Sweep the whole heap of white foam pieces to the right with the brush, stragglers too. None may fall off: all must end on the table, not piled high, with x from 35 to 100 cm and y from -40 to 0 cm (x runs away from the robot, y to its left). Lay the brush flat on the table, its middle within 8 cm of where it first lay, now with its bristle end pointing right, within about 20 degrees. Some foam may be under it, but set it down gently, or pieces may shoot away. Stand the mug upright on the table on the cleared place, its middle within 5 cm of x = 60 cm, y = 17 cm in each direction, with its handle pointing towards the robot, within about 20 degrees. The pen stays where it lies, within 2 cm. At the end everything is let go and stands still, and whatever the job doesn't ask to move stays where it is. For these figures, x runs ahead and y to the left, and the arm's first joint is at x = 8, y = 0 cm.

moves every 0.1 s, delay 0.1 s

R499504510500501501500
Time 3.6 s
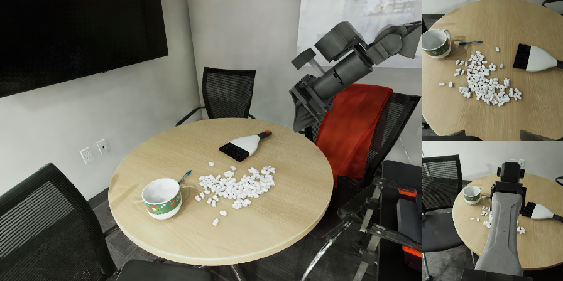C529 R557572388442569543557497582075

R498509520500501502500
R499517531499502502500
R500528535497502500500
R500537533495501498500
R500542532494500498500
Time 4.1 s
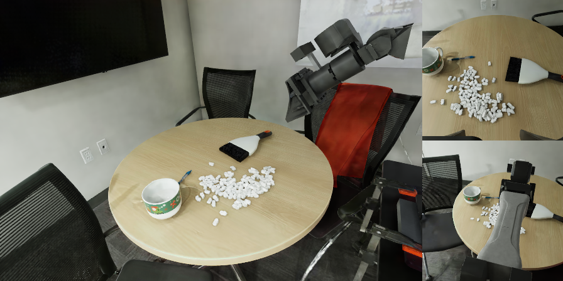C529 R555570400438561549561498579075

R501543532494500498500
R501544532494500499500
R501544531494500499500
R501545531493500499500
R502545531493500499500
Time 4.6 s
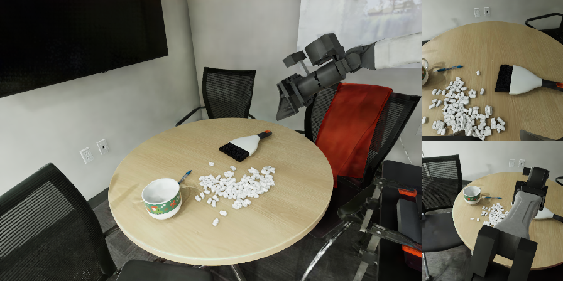C529 R553577417436557552564502577075

R501543532493500499500
R500539533494500500500
R498533535495500502500
R497527537497501503500
R497525538497501504500
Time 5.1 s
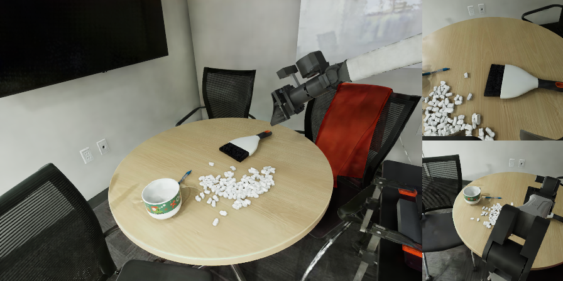C529 R553589432436557551566507575075

R498527537497501503500
R498530537496502503500
R498531537496502503500
R498530537495502504500
R499530538495502504500
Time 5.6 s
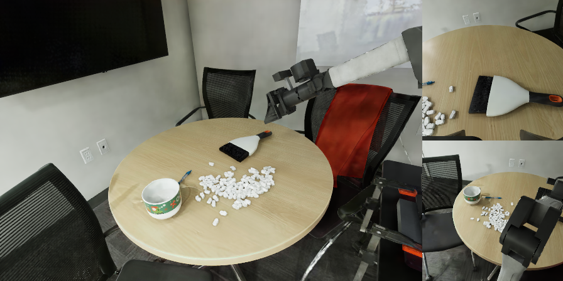C529 R551596450434552554568510573075

R499530538495503504500
R498531537495503504500
R498532537495503505500
R498533537495503505500
R500534537494503504500
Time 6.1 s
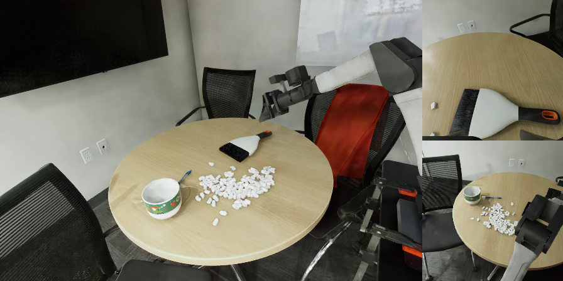C529 R549601466433548557569514570075

R500533535494503504500
R500532530494502504500
R501531524494502503500
R501530519494502503500
R502528514494501502500
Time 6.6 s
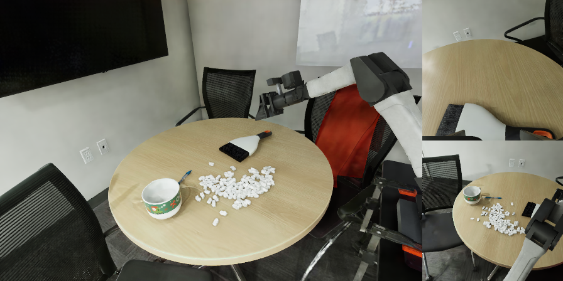C529 R548607481432543559571519568075

R502528511494501501500
R503527509494501501500
R504528507494501500500
R504529506493501500500
R505530506493502500500
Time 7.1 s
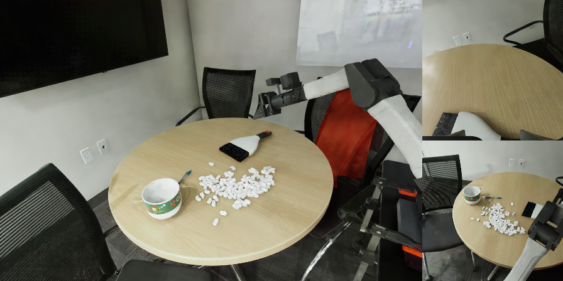C529 R547607486431541559570520568075

R505530506493502500500
R505530505493502500500
R505529502494501499500
R505528500494501499500
R505527499494501499500
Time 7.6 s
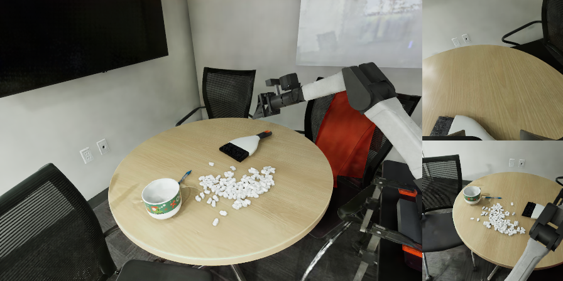C529 R547609488431540560571522567075

R505526498494501499500
R505526498494501499500
R505527498494501499500
R505524499494500499500
R504516499496500499500
R502505500
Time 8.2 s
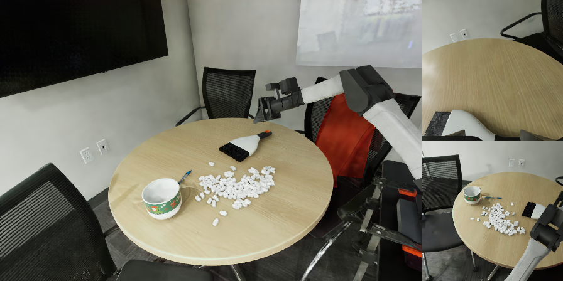C529 R548615488432544558572524566075

R499496500
R498494500
R498494500
R498494500
R499495500
R499495500
R498495500
R499495500
R499495500
R499496500
R499496500
R499496500
R500496500
R500496501
R500496501
R500496500
R498501503
R496506506
R494516511500501501500
R492533513
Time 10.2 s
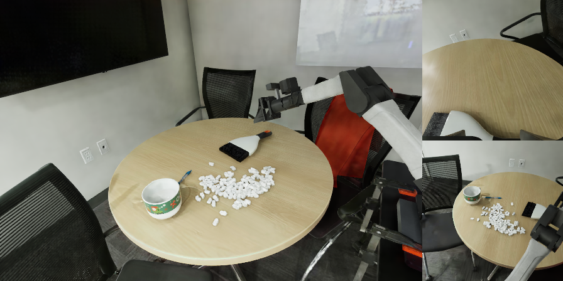C529 R548613490431542559571523566075

R493555511494502499500
R493568509491502498500
R496564502490499499500
R499552496491497500500
R505538487492493501500
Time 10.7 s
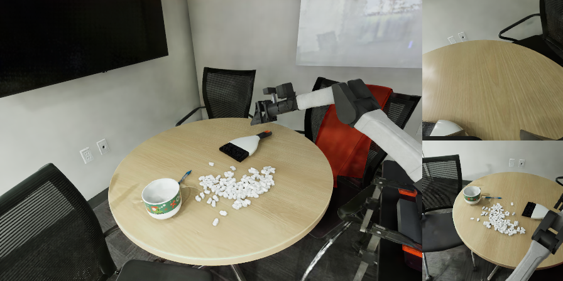C529 R545621496431541559571525566075

R509530480491489502500
R515530471490486502500
R524531464488483502500
R527525457490481501500
R525511455495479502500
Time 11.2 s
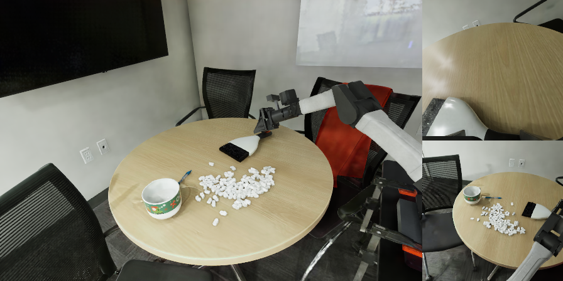C529 R548628488421543544559534573074

R523515450499479500500
R520519448502478499500
R514519459502484499500
R513521459505484499500
R515519457508483498500
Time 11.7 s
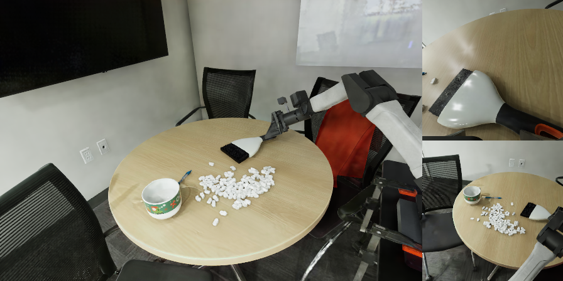C529 R556629472413542525541534585074

R513509469509486499500
R512503472513487500500
R512503471513487501500
R511506470511488501500
R510508474510491501500
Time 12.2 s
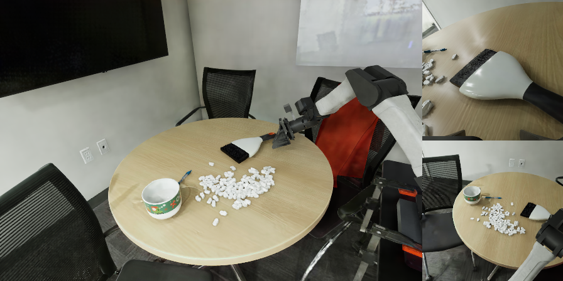C529 R559632458409540513523523594074

R510507477509494501500
R509506479507496500500
R508505482505497500500
R508505484504498500500
R507505488
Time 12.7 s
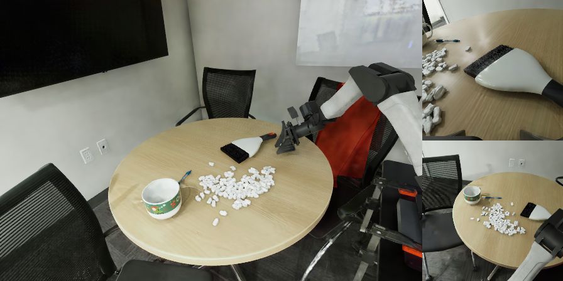C529 R561633452408538511518514597074

R507506488502499500500
R507506488
R507506486502500500500
R507506486
R506505488
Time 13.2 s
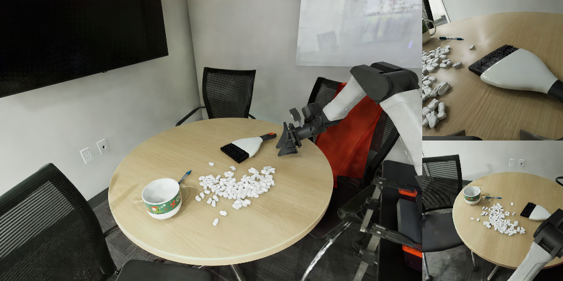C529 R562634450408537512516510598074

R506505491
R505505493
R505505493
R505505493
R505505493
R505504496
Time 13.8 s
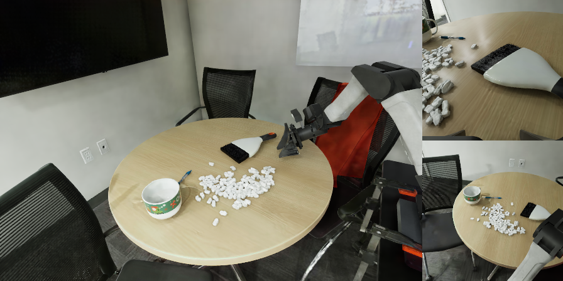C529 R562634448408537512516510598074

R503502498
R502501499
hold
hold
hold
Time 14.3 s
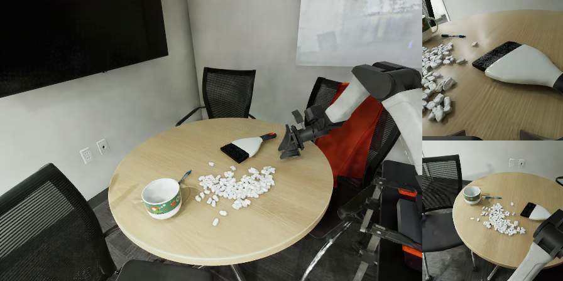C529 R563635447408537512517510598074

R498492507501504499460
R496485514500507498460
R493476526499513496460
R489470537498518494472
R486472547498522493494
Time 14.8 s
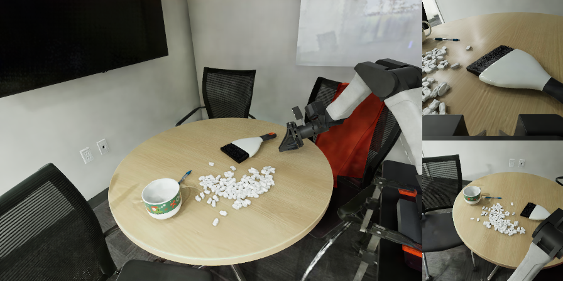C529 R563631451410539518524509597015

R483476550498524492500
R483486548496525492500
R486495548495527492500
R487505548494528491500
R488518546493528491500
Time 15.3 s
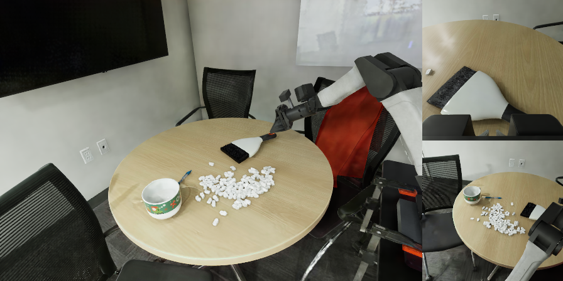C529 R557616472423545545551503586010

R489527544491528490500
R490529543492528490500
R491525542494527491500
R491523540496526492500
R494523526496520494500
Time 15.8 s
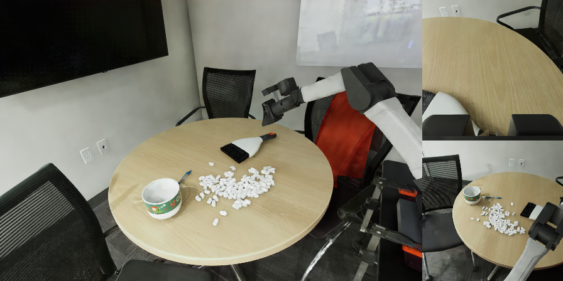C529 R553618488442555560572501569010

R496531517496516496500
R497539511495512496500
R497540507495509497500
R496542502495507497500
R494540498496505497500
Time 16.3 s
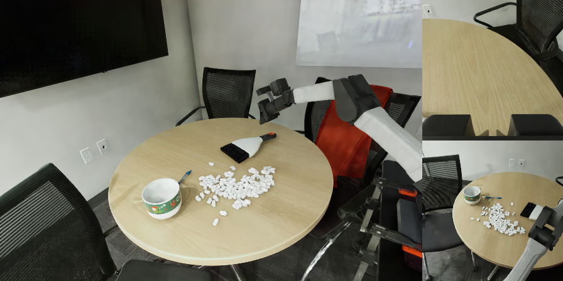C529 R553621495454557568582498557010

R492536498497504498500
R492534498497503498500
R493534497496503498500
R493536497496502498500
R493535498497502499500
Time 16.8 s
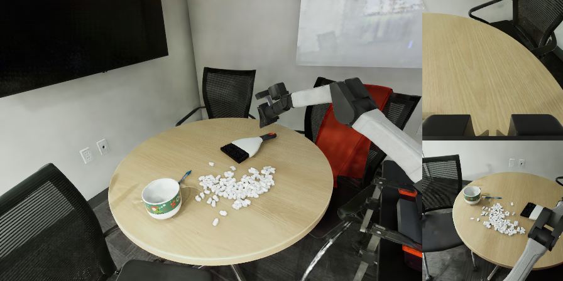C529 R553626496457558569584497554010

R492533498497502499500
R492531497497502499500
R493529496497502499500
R492527496497502499500
R493526496496502499500
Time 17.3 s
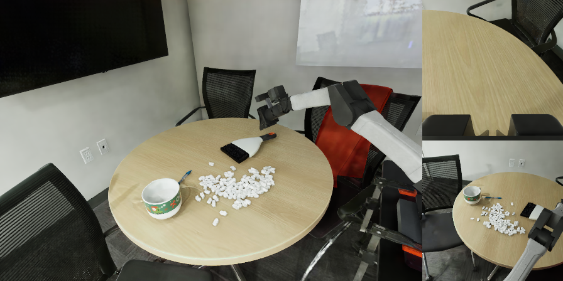C529 R552629496458558570585497553010

R493527495496501499500
R493527495496501499500
R495525494496501498500
R496516496497501499500
R499505499
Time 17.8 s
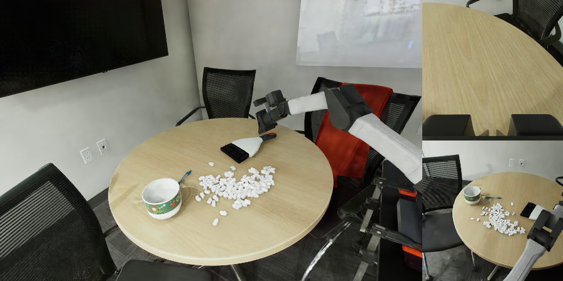C529 R551635495459560568585498553010

R501496503
R501497502
R502498501
R502500500
hold
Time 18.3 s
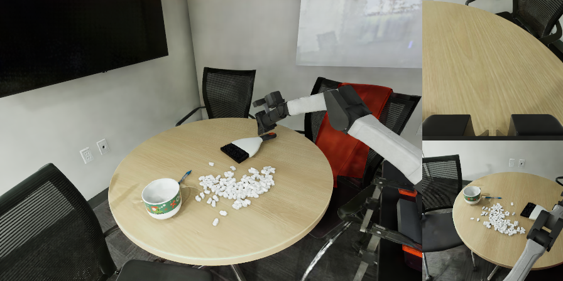C529 R550635495460560569585498552010

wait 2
R503502500499499499500
R504504499499498499500
R506505495497495498500
R509505491496492497500
R514505481495488495500
R519505470493484494500
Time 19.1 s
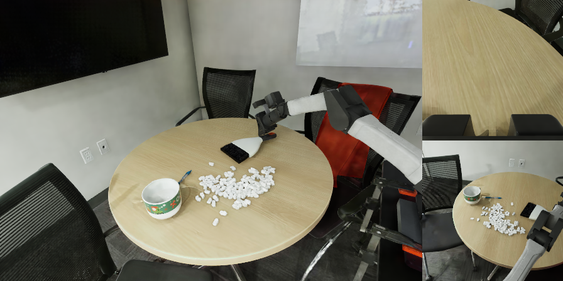C529 R551636493458563565583498556010

R522506459493479493500
R521506454494476494500
R516507451496474495500
R512508449498472497500
R507508461498479498500
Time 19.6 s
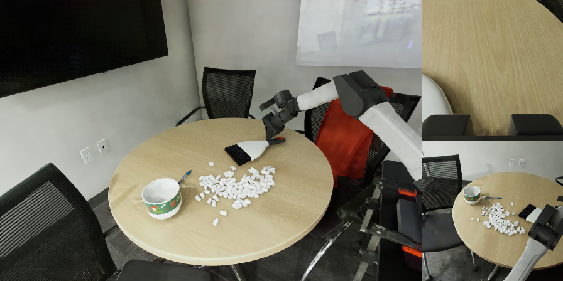C529 R558635480449569552569497573010

R505509458498480499500
R504510454498480499500
R504509448498480501500
R502506450499480503500
R502495458498481508500
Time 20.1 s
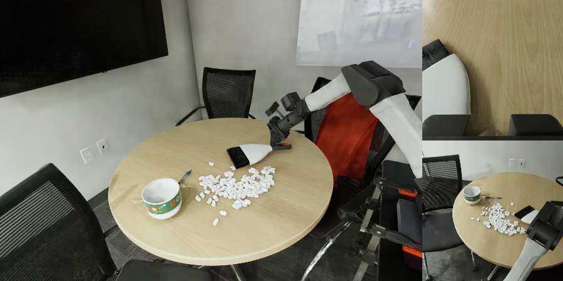C529 R559635465437567539549495587009

R502485465498481512500
R506474472499481517500
R509464476500481520500
R510461480502483520500
R508462482503485519500
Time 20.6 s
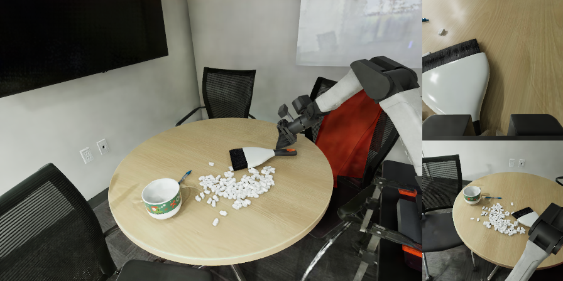C529 R563633455422559523533506594009

R505467482503487516500
R503472483503488513500
R502475486504490511500
R503476489504492509500
R504476490504493509500
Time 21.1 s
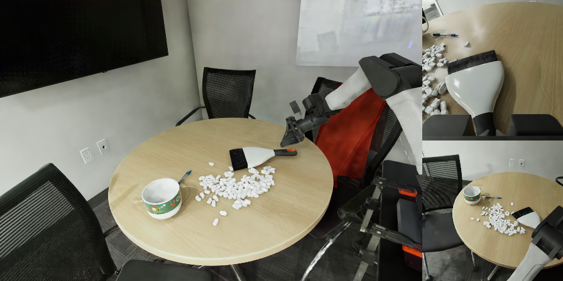C529 R566627451412545513520512597009

R506476491504494508500
R507477491504494508500
R505478492504495507500
R503480494505496505500
R501481495504497504500
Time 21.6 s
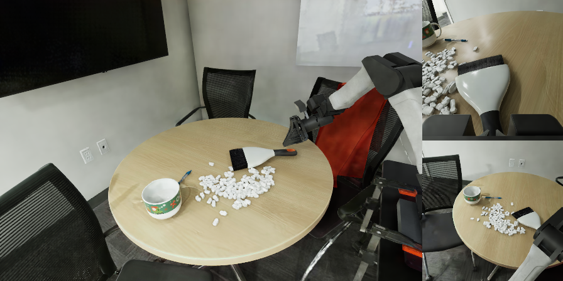C529 R567626449409540509515513598009

R501482496504498503500
R501482497504498503500
R502483497504499503500
R501485499503499502500
R501491500
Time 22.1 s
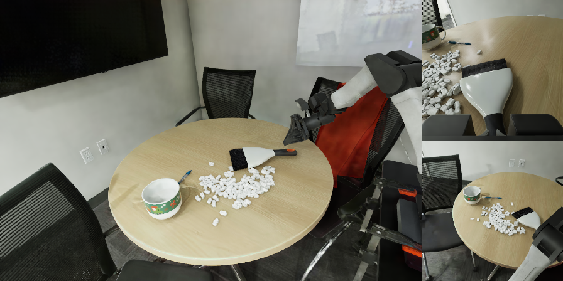C529 R567622448408537508513511598009

R500498500
hold
hold
R501504500500498500540
R501508500500495500540
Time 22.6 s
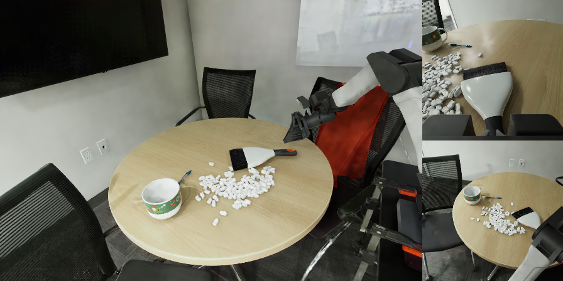C529 R568621448407537508513510599017

R501514503501491500532
R500521510504489501510
R499529511505491501500
R500533508505493501500
R500529506503495500500
